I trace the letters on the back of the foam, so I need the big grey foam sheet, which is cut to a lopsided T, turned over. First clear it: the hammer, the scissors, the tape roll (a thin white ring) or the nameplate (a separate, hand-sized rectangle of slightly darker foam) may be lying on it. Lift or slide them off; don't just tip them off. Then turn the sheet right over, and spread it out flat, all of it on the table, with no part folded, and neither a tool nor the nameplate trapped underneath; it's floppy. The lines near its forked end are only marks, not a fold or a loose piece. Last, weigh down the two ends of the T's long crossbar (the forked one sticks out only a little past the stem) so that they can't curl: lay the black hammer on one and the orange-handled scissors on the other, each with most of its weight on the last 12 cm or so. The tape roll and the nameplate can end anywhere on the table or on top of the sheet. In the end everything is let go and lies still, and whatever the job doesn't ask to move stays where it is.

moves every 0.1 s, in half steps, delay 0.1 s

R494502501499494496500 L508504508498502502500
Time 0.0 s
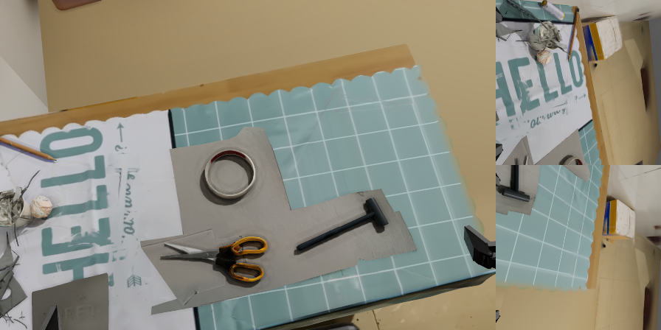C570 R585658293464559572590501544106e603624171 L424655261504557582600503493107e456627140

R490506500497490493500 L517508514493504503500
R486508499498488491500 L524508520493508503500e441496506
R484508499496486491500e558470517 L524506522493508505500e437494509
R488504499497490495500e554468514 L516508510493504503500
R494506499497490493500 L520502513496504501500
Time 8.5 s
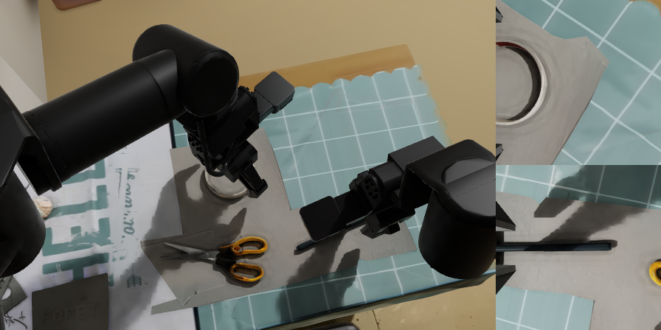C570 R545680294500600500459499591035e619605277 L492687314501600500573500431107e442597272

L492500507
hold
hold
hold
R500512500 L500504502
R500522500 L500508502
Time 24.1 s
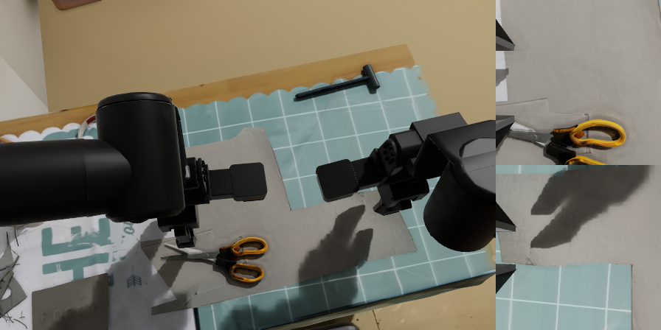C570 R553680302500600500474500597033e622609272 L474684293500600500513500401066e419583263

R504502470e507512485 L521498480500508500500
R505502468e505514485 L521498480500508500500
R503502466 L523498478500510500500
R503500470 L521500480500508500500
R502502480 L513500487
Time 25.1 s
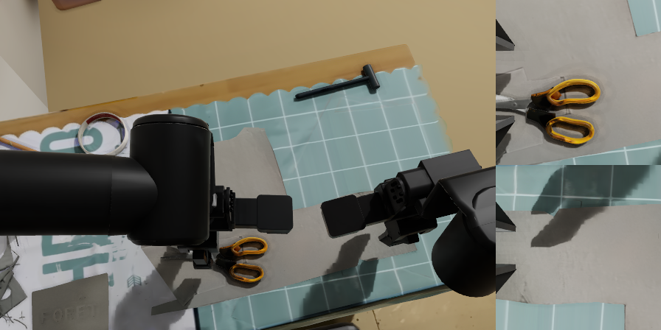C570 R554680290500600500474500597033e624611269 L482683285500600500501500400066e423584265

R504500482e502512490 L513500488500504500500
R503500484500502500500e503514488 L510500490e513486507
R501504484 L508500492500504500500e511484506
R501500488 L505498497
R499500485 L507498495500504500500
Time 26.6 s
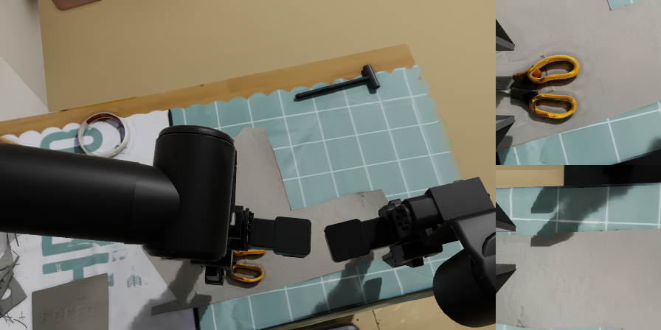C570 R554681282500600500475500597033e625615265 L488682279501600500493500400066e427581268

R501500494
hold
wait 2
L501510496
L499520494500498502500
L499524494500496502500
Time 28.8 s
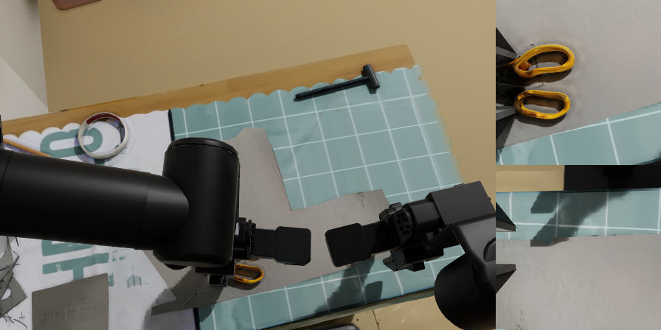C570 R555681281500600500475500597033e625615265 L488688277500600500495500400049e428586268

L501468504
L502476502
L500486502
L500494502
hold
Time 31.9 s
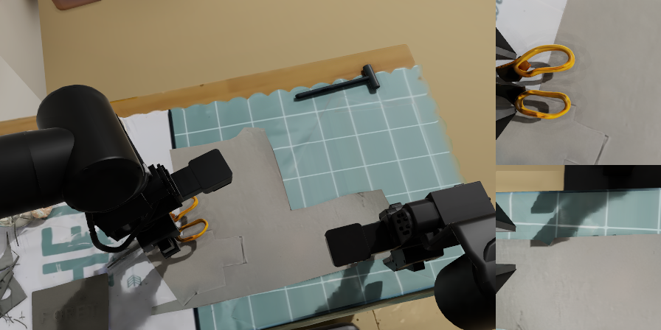C570 R555681281500600500475500597033e625615265 L464683287500600500553500415049e411582256

L473502512500482500490
L471502512500482500490
L471502510500480500490
L471502510500480500490
L471502512500480500490
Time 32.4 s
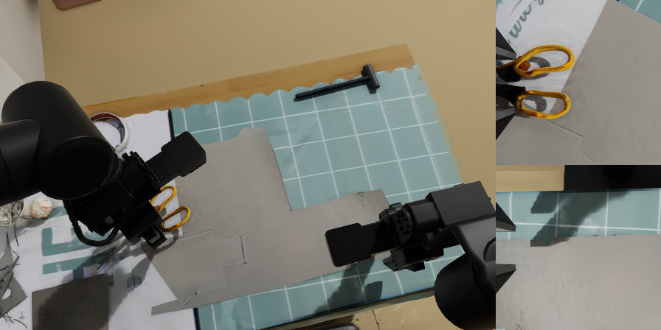C570 R555681281500600500475500597033e625615265 L457683289500600500566500425048e408583253

L471502512500480502490
L471502512500480502490
L473502512500482500490
L471502512500482500490
L471502512502480500490
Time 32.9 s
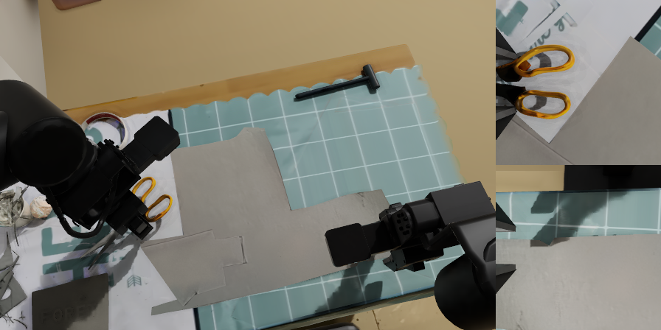C570 R555681281500600500475500597033e625615265 L451683292500600500577500437048e405583250

L469502512502480500490
L471502510500482500490
L473502510500482500490
L473504510500482500490
L476504509500484502490
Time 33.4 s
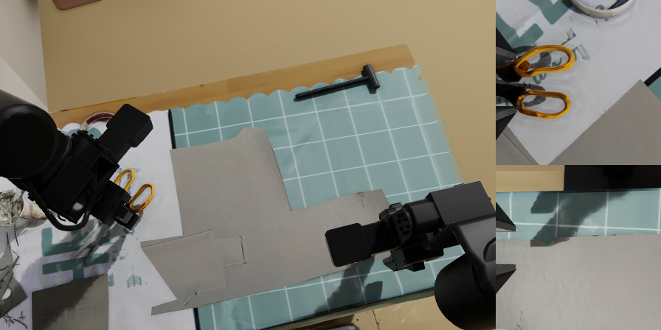C570 R555681281500600500475500597033e625615265 L444683295501600500587500450048e403583248

L478504507500486502490
L480504506500488500490e493512492
L483504504500490500490e495512493
L491508502498494500490
L493512503
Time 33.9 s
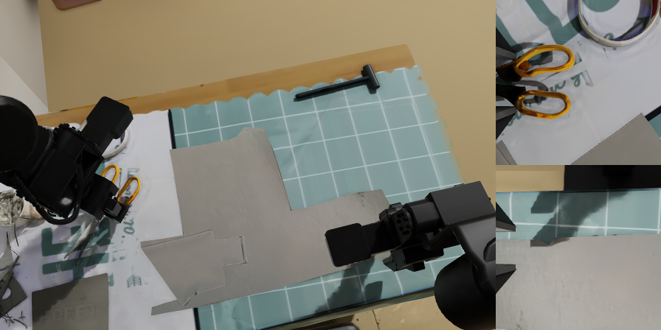C570 R555681281500600500475500597033e625615265 L439683297500600500591500459048e402584246

L493514503500498500490
L494512501
L494512501
L494512501500496500490
L494512501
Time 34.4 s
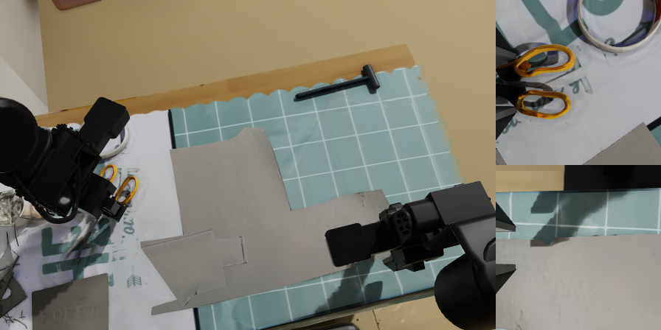C570 R555681281500600500475500597033e625615265 L438685297500600500592500460048e402585246

L492512500
L492512500
L494512501
L496510499
L498510498
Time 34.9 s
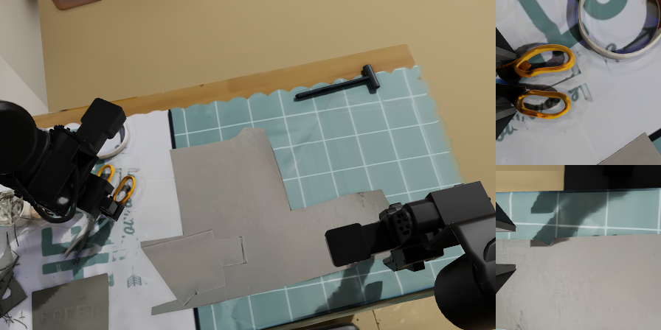C570 R555681281500600500475500597033e625615265 L437687298500600501592500461048e402586246

L500512498
L500512498
L500510498
L498510500
L498508500498498500518
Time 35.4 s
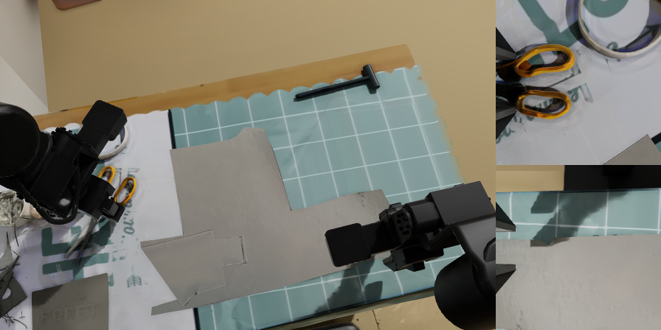C570 R555681281500600500475500597033e625615265 L436689298500600501592500461048e402587247

L500506498500498500518
L500504498500498500515
L501504496
L499504496
L498504498
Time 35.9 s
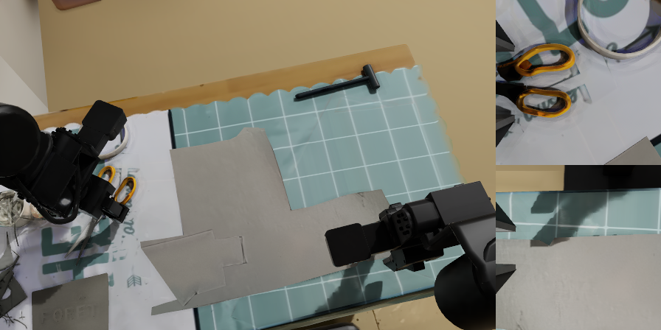C570 R555681281500600500475500597033e625615265 L437689298501600501592500462064e402587247

hold
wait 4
L500488500
L500476500
L500478502
L509482496500508500500
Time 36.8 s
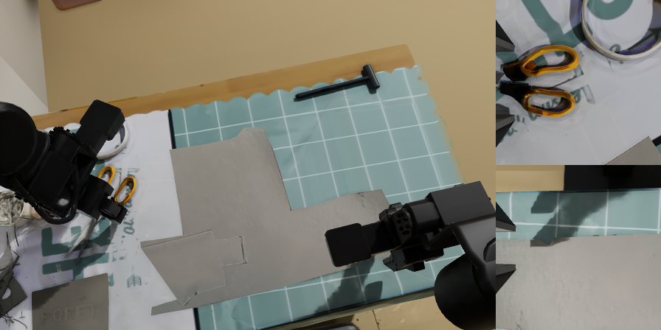C570 R555681281500600500475500597033e625615265 L436687297500600500593500463064e402587246

L517484487500512500500
L521482486502514500500
L519482488502514500500
L521484488500514500500
L523488487500514500500
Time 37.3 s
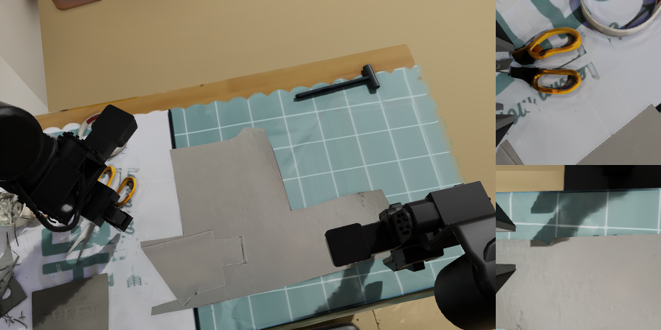C570 R555681281500600500475500597033e625615265 L440684294500600500589500454064e402585246

L526490485500514500500
L524490485502514500500
L522492484502514500493
L522494482500514498493
L522494484500514498495
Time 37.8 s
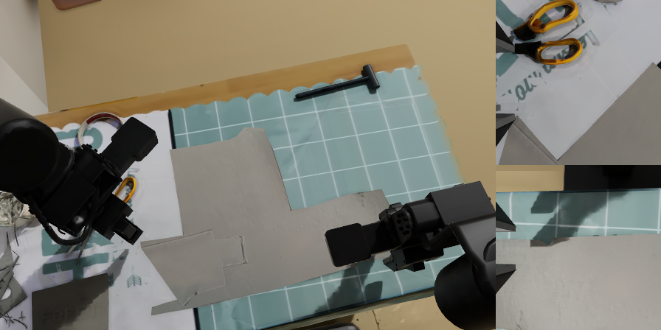C570 R555681281500600500475500597033e625615265 L446683290500600500583500444061e402584246

L524494485500512500500
L524496483500514500494
L525496481500514500494e502508502
L525496481500514500500
L527498481500514498500
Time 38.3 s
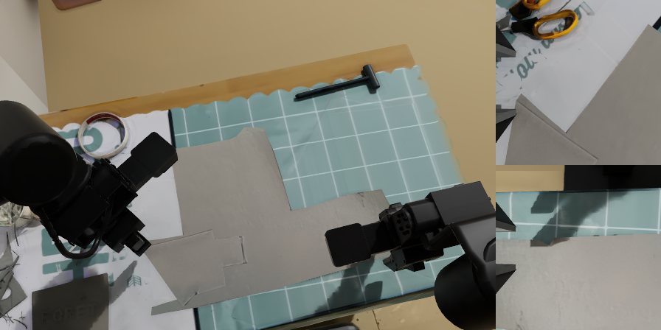C570 R555681281500600500475500597033e625615265 L451682285500600500576500435053e402585247

L524496483500514500494
L525496481500514500494
L525498481500514500500
L525498481500514500500
L525498481500514500494
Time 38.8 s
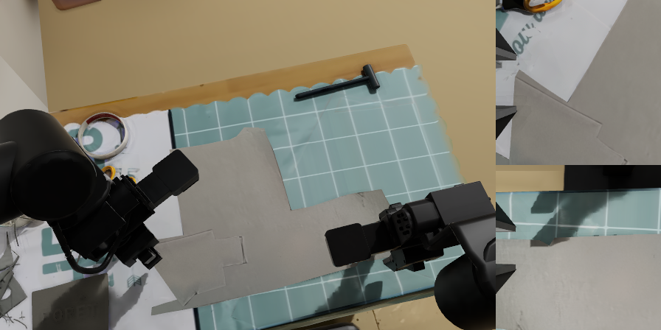C570 R555681281500600500475500597033e625615265 L457682281500600500568500427047e403585248

L523498480500516500494
L523498480500516500500
L525498481500514500500
L524498483500514500494
L525498479500514500494
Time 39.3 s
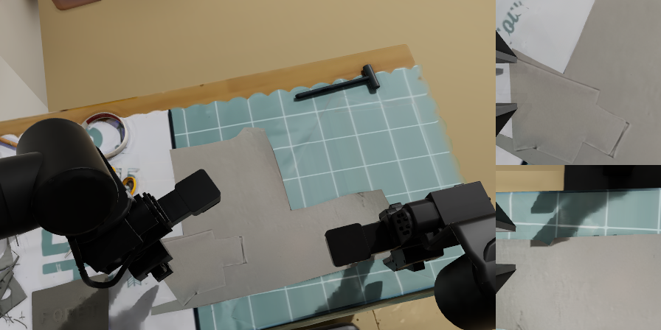C570 R555681281500600500475500597033e625615265 L463682276500600500559500419041e405586250

L523498478500514500500
L523498478500514500500
L523498480500514500500
L523498478498514500500
L523498480500514500500
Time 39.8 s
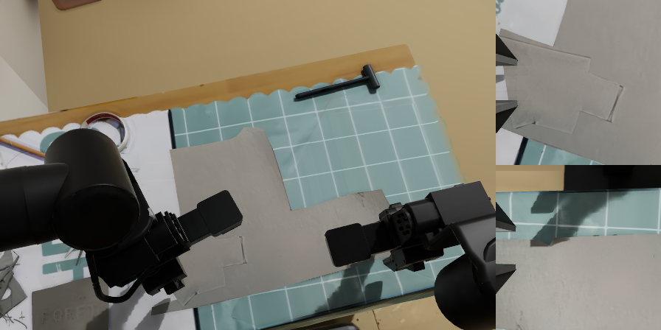C570 R555681281500600500475500597033e625615265 L469681272500600500549500413036e408586253

L522498482500514500500
L513500487500510500500
L511500488500508500500
L515498487500510500500e512490511
L516498483500510500500e513488513
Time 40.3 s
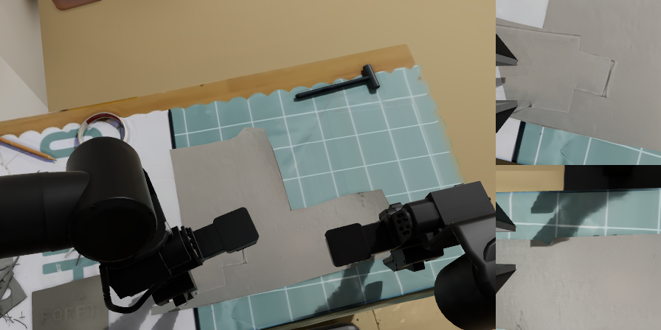C570 R555681281500600500475500597033e625615265 L473681268500600500541500409036e410586255

L513496488500510500500
L512498490500508500500
L512498492500508500500
L510498492500506500500
L508498492500506500500
